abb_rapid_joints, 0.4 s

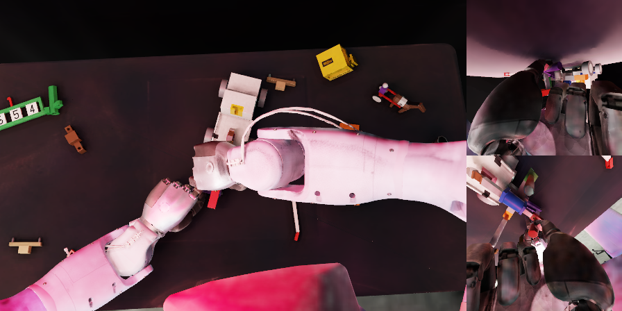R joints 98 -26 -24 99 -120 13 9, 368 42 118, 13 -3 -99, -39 -92 -2, 16, tips -49 -76 197, -45 -100 196, -28 -75 101, -8 -76 93, 11 -84 84. L joints 47 -51 -5 92 -142 -42 -21, 362 76 18, 38 -50 -78, 79 -27 56, 13, tips -44 85 192, -44 106 191, -28 79 97, -7 80 91, 12 87 82. Camera 240 24 946, 20 -2 -98, -11 -99 0
T_ROB_R: MoveAbsJ [98.0,-26.5,-23.7,99.3,-119.6,13.1,8.7], vmax, fine, tool0;
T_ROB_R: g_MoveTo 16.4;
T_ROB_R: Set_thumb [-48.9,-75.9,196.8];
T_ROB_R: Set_index [-45.3,-99.8,196.5];
T_ROB_R: Set_middle [-28.2,-74.6,100.9];
T_ROB_R: Set_ring [-8.3,-75.7,92.6];
T_ROB_R: Set_little [11.3,-83.9,83.7];
T_ROB_L: MoveAbsJ [47.4,-50.7,-5.2,92.4,-141.7,-42.3,-20.6], vmax, fine, tool0;
T_ROB_L: g_MoveTo 12.8;
T_ROB_L: Set_thumb [-44.2,84.5,191.8];
T_ROB_L: Set_index [-43.7,105.5,191.1];
T_ROB_L: Set_middle [-27.7,78.8,96.6];
T_ROB_L: Set_ring [-6.9,80.2,90.7];
T_ROB_L: Set_little [12.4,86.7,82.2];

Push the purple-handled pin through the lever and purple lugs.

T_ROB_R: MoveAbsJ [98.3,-26.3,-24.2,99.1,-121.3,13.3,7.3], vmax, fine, tool0;
T_ROB_R: g_MoveTo 15.3;
T_ROB_L: MoveAbsJ [47.4,-50.7,-5.2,92.3,-141.6,-42.3,-20.7], vmax, fine, tool0;
T_ROB_L: g_MoveTo 0.0;
T_ROB_L: Set_thumb [-44.2,84.5,191.9];
T_ROB_L: Set_index [-43.7,105.5,191.0];
T_ROB_L: Set_middle [-27.8,78.9,96.4];
T_ROB_L: Set_ring [-6.9,80.1,90.8];
